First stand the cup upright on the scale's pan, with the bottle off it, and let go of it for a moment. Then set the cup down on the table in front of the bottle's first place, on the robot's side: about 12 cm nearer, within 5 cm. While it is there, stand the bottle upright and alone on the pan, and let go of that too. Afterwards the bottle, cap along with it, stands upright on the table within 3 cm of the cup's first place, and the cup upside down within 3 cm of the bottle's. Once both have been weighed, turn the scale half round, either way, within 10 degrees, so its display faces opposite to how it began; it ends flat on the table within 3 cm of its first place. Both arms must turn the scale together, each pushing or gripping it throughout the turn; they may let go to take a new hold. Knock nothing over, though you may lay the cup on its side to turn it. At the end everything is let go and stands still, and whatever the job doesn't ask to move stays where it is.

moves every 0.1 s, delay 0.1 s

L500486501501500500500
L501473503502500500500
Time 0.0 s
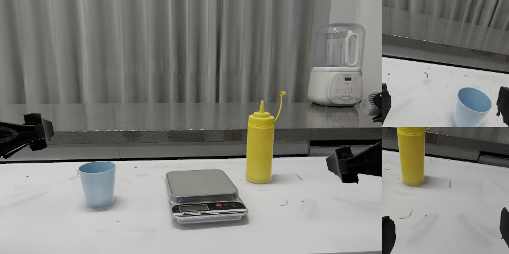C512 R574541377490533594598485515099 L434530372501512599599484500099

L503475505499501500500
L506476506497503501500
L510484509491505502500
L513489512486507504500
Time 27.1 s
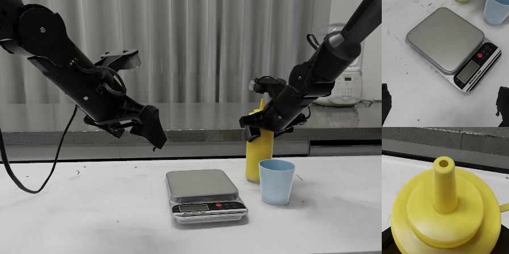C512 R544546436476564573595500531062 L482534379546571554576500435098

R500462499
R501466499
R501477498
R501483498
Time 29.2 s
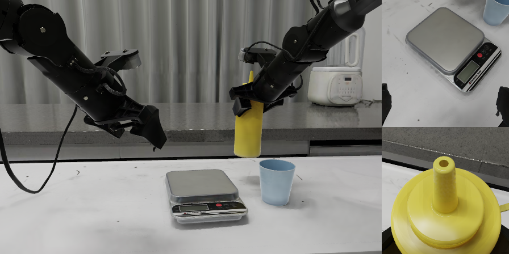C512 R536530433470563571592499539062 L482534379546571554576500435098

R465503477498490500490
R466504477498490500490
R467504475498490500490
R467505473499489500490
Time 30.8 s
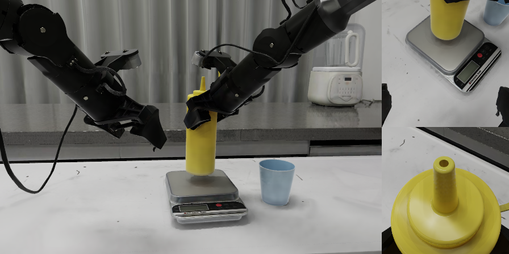C512 R506533409447563557573500568062 L482534379546571554576500435098

R499517499
R499518500
R499516500
R499513500
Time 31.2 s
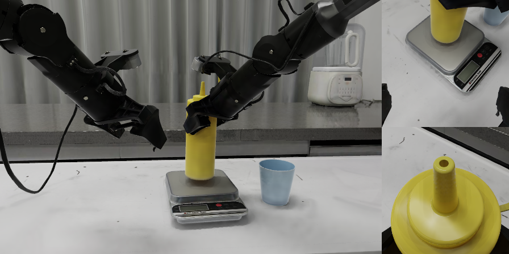C512 R506535409447563557573500568062 L482534379546571554576500435098

R500510499
R500509499
R500509499
R500508499
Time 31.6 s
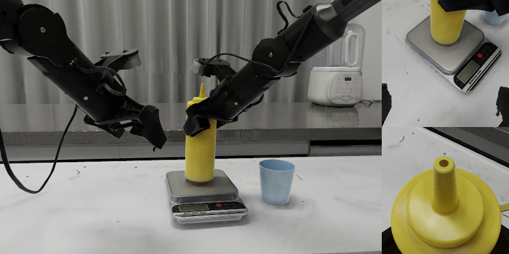C512 R506536409447563557573500568062 L482534379546571554576500435098

R500507499
R500505500
R500502500
hold
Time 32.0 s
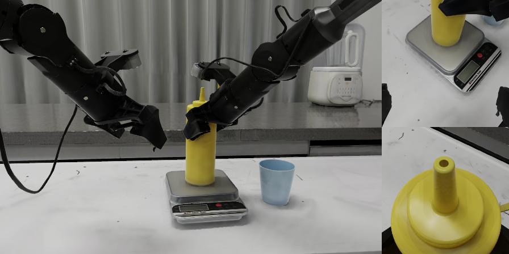C512 R506538409447564556573500568062 L482534379546571554576500435098

hold
hold
R500500500500500500538
R500500500500500500538
R500500500500500500526
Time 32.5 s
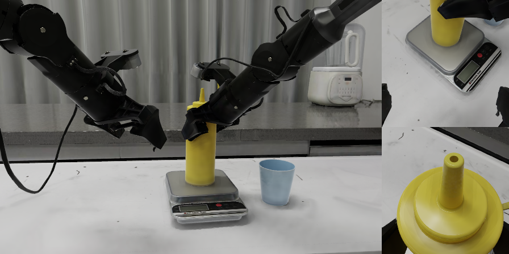C512 R506538409447564556573500568082 L482534379546571554576500435098

R500500500499500500507
hold
hold
hold
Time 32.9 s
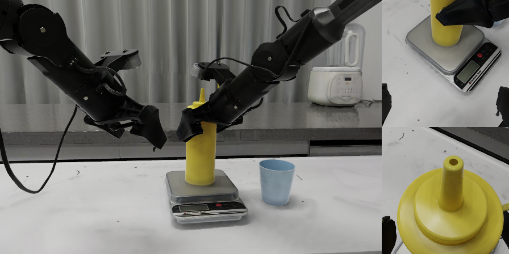C512 R506538409447563556573500568098 L482534379546571554576500435098

hold
hold
R505494494
R511488488
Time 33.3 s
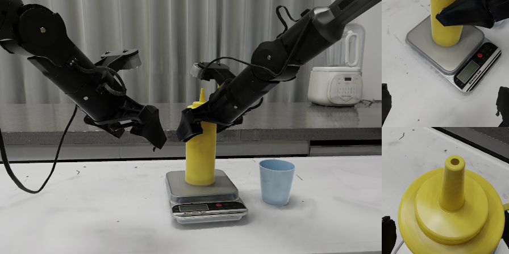C512 R506538409447564556573500568098 L482534379546571554576500435098

R517479480 L502498502501500499500
R522476475 L504496505
R522479475 L505495506
R528486477498502498500 L509491510502500498500
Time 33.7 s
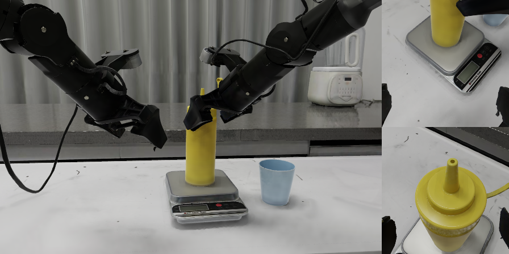C512 R511530403446563556573500569098 L482534379546571554576500435098

R535492479497504496500 L513488513503500498500
R528499486497504496500 L511489512503500498500
R531511494495507496500 L513488513503500498500
R535522500494509495500 L514486515503500497500
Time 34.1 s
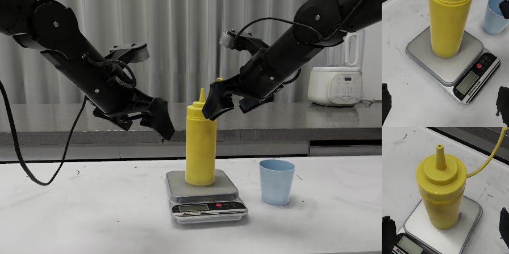C512 R519525398448564557574500567098 L485531382546570555576500435098

R536525502493510494500 L515486515503500497500
R536527500492510494500 L516485516503500497500
R538528499491511494500 L517484517503500497500
R539530498491511495500 L517484516503500497500
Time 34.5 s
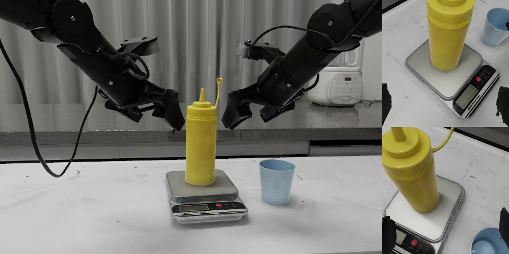C512 R530530399458570558581500558098 L489528387547568556576500435098

R537529496491511495500 L515485514503501497500
R532527494492509496500 L512487511503500497500
R527524493492508496500 L509488509503500497500
R523522494493507496500 L507489508503500497500
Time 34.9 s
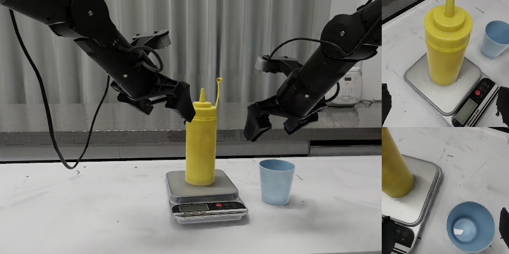C512 R541537399468575558588500548098 L494525392548567557576501435098

R519520494493506497500 L507489507503500497500
R517518494494505497500 L506489506503500497500
R515517494494504497500 L505490505503500497500
R513516493494503497500 L504490504503500498500
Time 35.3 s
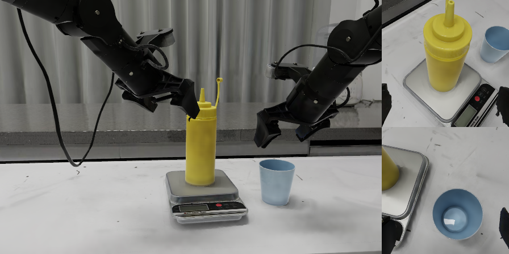C512 R546540398473577557590500543098 L495524394549566557576500435098

R512516493494503497500 L504490504503500498500
R512516493494503498500 L504490504503500497500
R512516493494503498500 L504490504503500497500
R510515493495502498500 L503490503503501497500
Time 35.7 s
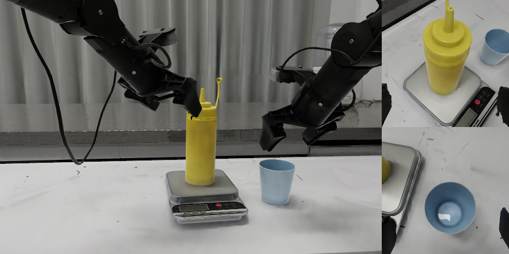C512 R549541398475579556592500540098 L496524395549566558576501435098

R506513494495501498500 L502490503502500498500
R504512494495501498500 L502491502502500498500
R504511495496501498500 L501491501502500498500
R503511495496501499500 L500493501
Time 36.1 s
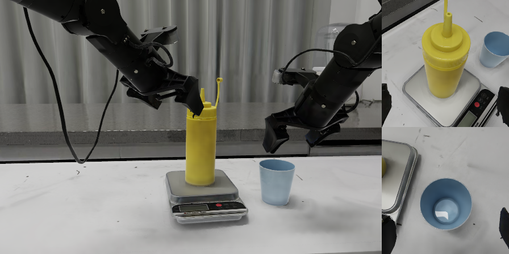C512 R551542397476579556592500539098 L497523395549565558576501434098

R503511495496500498500 L500493501
R503509496496500498500 L500493501
R502507497497500499500 L500494501
R502506498 L500495500
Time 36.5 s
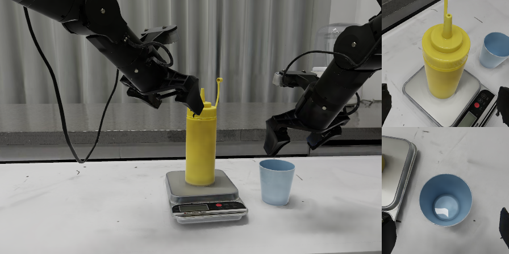C512 R551543396477581555592500539098 L497523395549565558576501435098

R501504499 L500495500
L500496500
L500498500
hold
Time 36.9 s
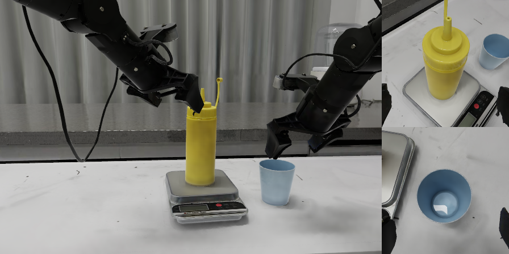C512 R552545396478582553592500539098 L497522395550564558576501435098

hold
hold
hold
R498505504 L504505505
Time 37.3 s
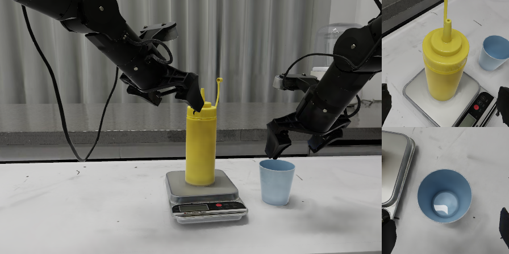C512 R552545396478582553592500539098 L497521395550564559576501435098

R497510508 L508510509
R495519514 L516519517
R492524518 L521527523
R494518514 L517522518
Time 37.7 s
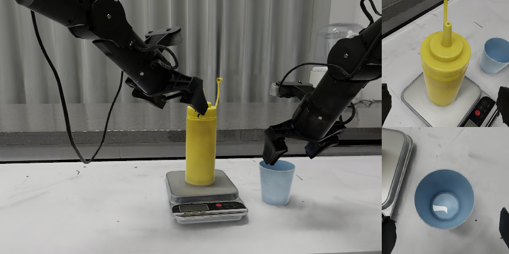C512 R551550398478582552592500538098 L500524399550563559575501434098

R493517515 L517522519
R491520517 L519522522
R492516514 L515517518
R493512512 L512515515
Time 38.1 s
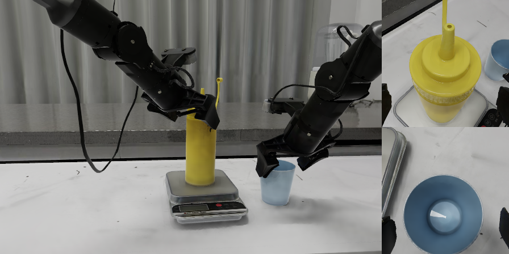C512 R549558403478583552593501538098 L506532405550564558575501434098

R494509510 L511512514
R495505508502499500468 L508508510500499498460
R496499505503499500468 L504504506500499498460
R496495503503499500481 L500499503500499499471
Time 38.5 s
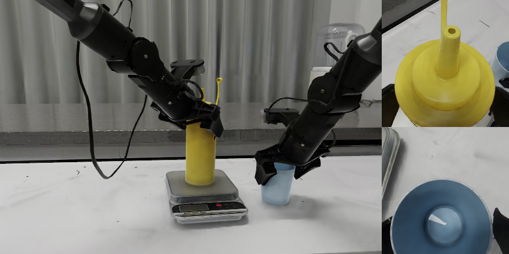C512 R548562406479583552593501537078 L509537409550564558575501434074

R496494502503499500495 L499499502500499499490
R497494502502499500495 L499499501500499500492
R497494502502499501495 L499499501500500500492
R497494502502499501505 L499499501500500500492
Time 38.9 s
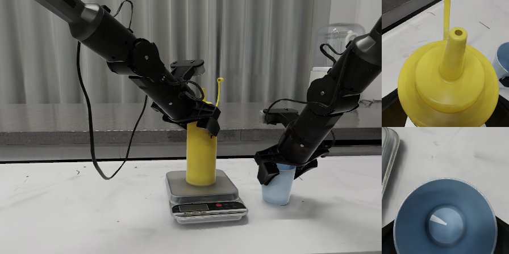C512 R548562406479583552593500537071 L509537409550564558575501434063

R498487502 L499494501
R498479502 L499489500
R499468501 L500483499
R500461500 L499477498
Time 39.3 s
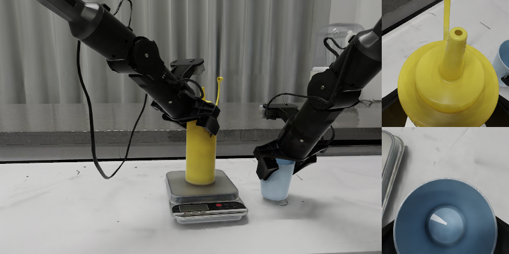C512 R547559406478582553593500538071 L509536410550564558575501434062

R500463499 L499475498
R500469498 L499475498
R501482498 L499483498
R501491498 L498489498
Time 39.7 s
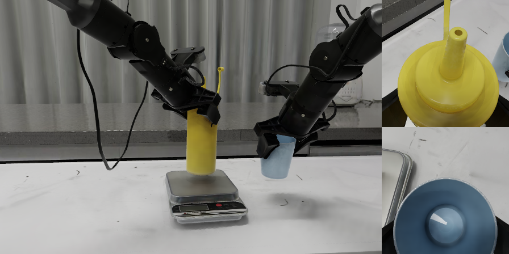C512 R547548407478581554592500538071 L510530410550564558575500434062

R500497499 L498492498
R499497499 L499493499
R499497500 L499493499
R500497500 L499493499
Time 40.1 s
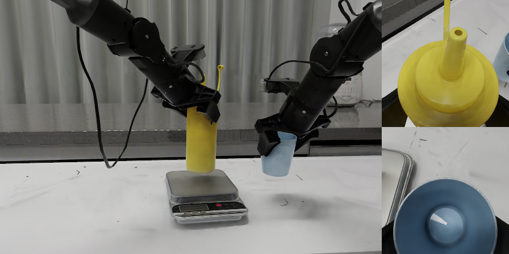C512 R547547406478582553592500538071 L509529410550564558575500434062

R500498500 L499494499
L499496500
hold
hold
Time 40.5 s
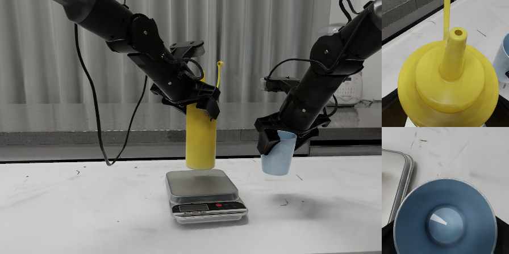C512 R547546406478582553592500538071 L509528409550564558575501434062

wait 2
L489500501500497500490
L477499503500495500490
L464500503500492500490
L457503502499491500490
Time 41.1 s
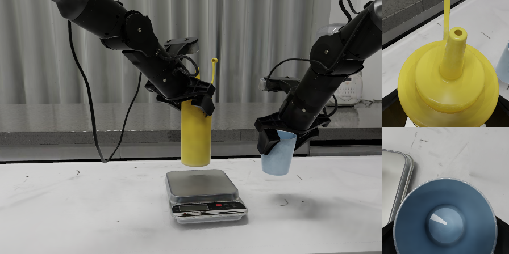C512 R547546406478582553592500538071 L505526410549563561578501437062

L455505501499490501490
L469505501499494501490
L470507498498493500490
L465509497498493501490
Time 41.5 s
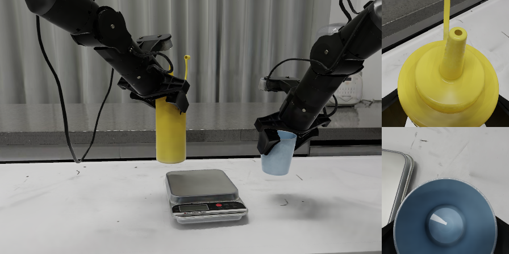C512 R547546406478582553592500538071 L492525411543562566583501445062

L458511495498491501490
L469510496498493501490
L470512494497493501490
L466513493497492501490
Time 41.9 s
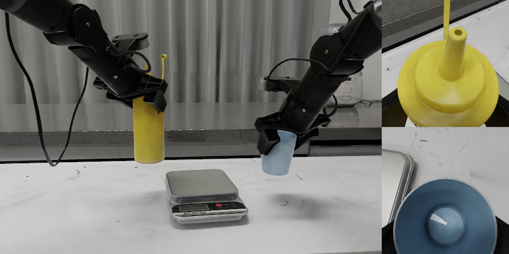C512 R547546406478582553592500538071 L481524409538562569587501452062

L458515491497490501490
L470515493497493501490
L471517491497492501490
L468519489497491501490
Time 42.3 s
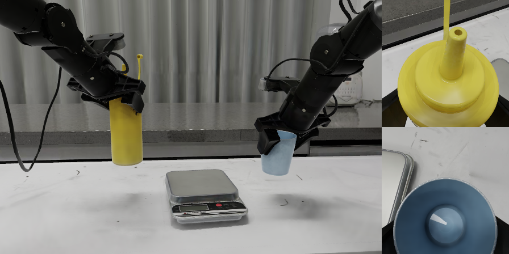C512 R547546406478582553592500538071 L469525406530561573592501461062

L461521487496489500490
L464529488497490501490
L471534489497492501490
L482531493497495500490
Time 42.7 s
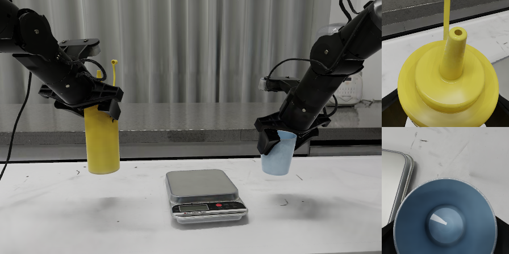C512 R547546406478582553592500538071 L459527402523562575595501470062

L491530498497498500490
L498529501
L500530502
L499531502497499501490
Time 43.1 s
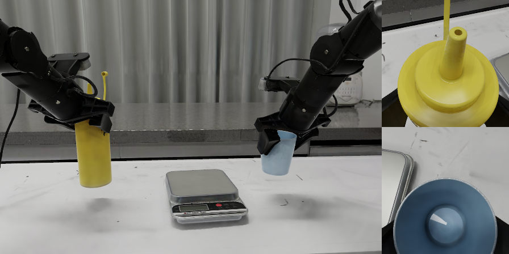C512 R547546406478582553592500538071 L454534400521561576596500474062

L499528501497499501490
L500526501496500501490
L500524500496500501490
L500525500496500501490
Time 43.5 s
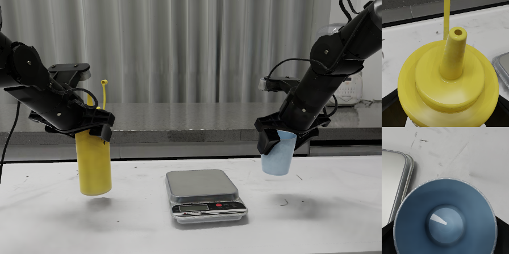C512 R547546406478582553592500538071 L454538400520561577597500475062

L500525499496500501490
L501525499496500501490
L501522499496501501490
L501519499496501501490
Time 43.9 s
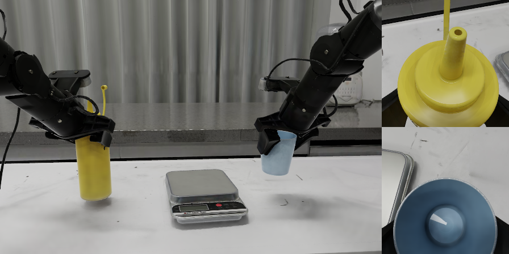C512 R547546406478582553592500538071 L454541401519561577597500475062

L501517498496501501490
L501516498496501501490
L501517498496501501490
L501516498496500501490
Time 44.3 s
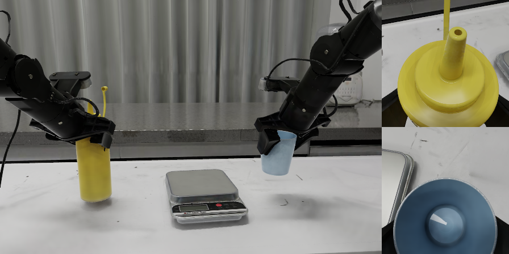C512 R547546406478582553592500538071 L454542401519561577597501475062

L500513498496500500490
L501507499
L501504499
L500502500
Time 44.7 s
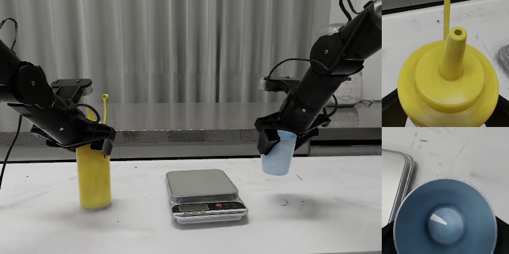C512 R547546406478582553592500538071 L454545400519563575597500475062

hold
hold
hold
hold
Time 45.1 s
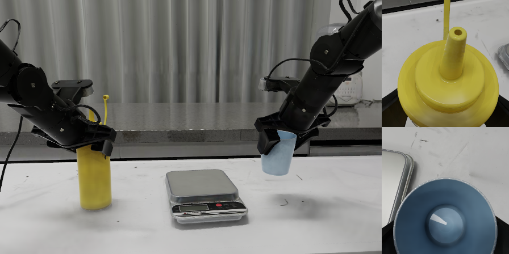C512 R547546406478582553592500538071 L454546400519564575597500475062

hold
hold
hold
R496498502501502503500 L500500500500500500537
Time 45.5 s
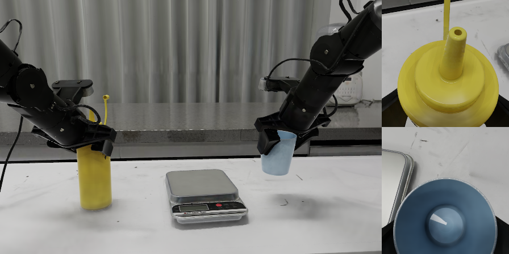C512 R547546406478582553592500538071 L454546400519564575597500475062

R491497503502504506500 L500500500500500500537
R484493506504507512500 L500500500500500500525
R479491507505510517500 L500500499500500500505
R477491506505511520500 L497493491
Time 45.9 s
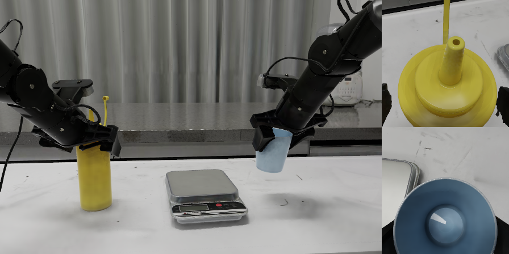C512 R544545407474579556594506534071 L454545400520563575597500475098

R476490505505511521500 L494486483
R479490504504510520500 L491479473
R481489504503509519500 L490477467
R484490504503507516500 L490478466
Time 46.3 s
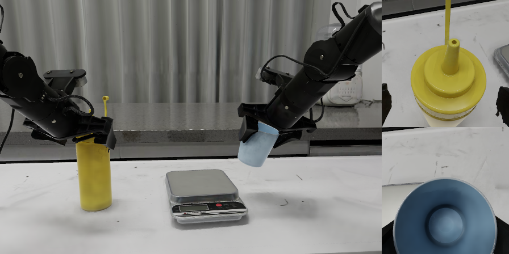C512 R537542408465570562594526523071 L452539396519561576597500475098

R482488503503507519500 L490476473500498498500
R479486503503508522500 L491471481503496496500
R478484502503509524500 L493467501508493492500
R478482502503509525500 L496466518512491489500
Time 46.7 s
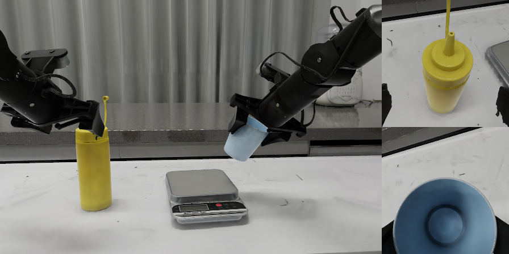C512 R530539408458562566589543516071 L450531387519559578597498477098

R479481501502508525500 L502464527515493487500
R480480501502507526500 L506461531517494484500
R481480500501507526500 L513459529517498482500
R481479498502505525500 L517460527516500481500
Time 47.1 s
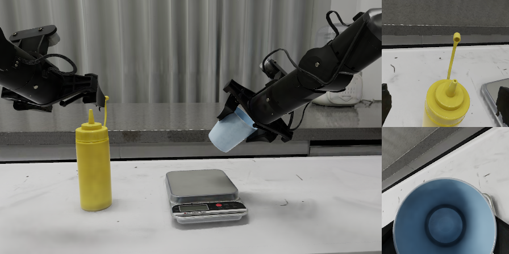C512 R524534408450550570575566506071 L450520394520542588598487484098

R482479497502504524500 L521461522514504479500
R483478497502504525500 L525462518513507479500
R484477496501504526500 L530465512511512480500
R485476496500504527500 L533469507509515481500
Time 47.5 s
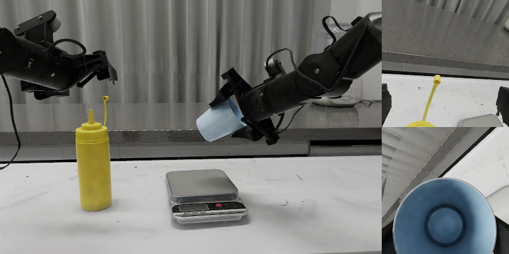C512 R518529406442538572556583501071 L456510402528524593593470480098

R486476495500503527500 L534473502506516481500
R487475494500502527500 L533476499504516481500
R488475493500501526500 L531480496501516482500
R488475492499501526500 L530482494499516483500
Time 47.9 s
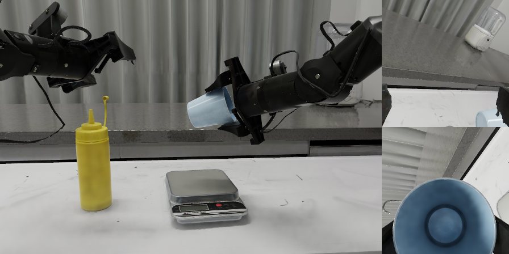C512 R514523404437525574531595495071 L467503402548510587580454462098

R489475491499500526500 L529485491496517484500
R491475491499500526500 L527487489495517484500
R492474490499499526500 L525490487493517485500
R493474489499498526500 L523492487492516486500
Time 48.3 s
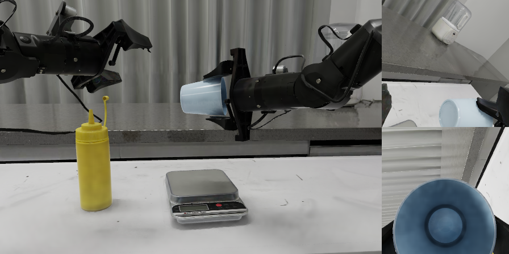C512 R511517401433512573505599488071 L477501398566504575562440449098

R494474488499498526500 L520494487490515487500
R495476489499497524500 L516495488490514489500
R497480491500498519500 L510494493492509491500
R498482492501498516500 L507494495493507492500
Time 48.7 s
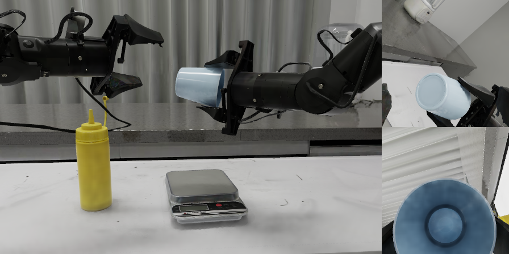C512 R509512398431499572480596482071 L486501392580503560544429445098

R498484492502498514500 L505494498493504493500
R499485493502498513500 L503495499493503493500
R499487493502498511500 L502495501494502494500
R498489494502498509500 L501494503495501494500
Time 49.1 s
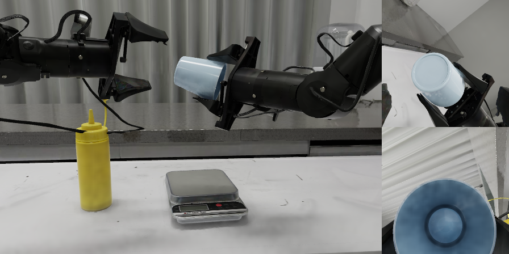C512 R508508396431491572467592479071 L489501388586503551535423446098

R498490494501498508500 L500494504495501494500
R499490494501498509500 L500494504495500494500
R499490494501498509500 L500494504495500494500
R499490495503498507500 L499493507496498495500
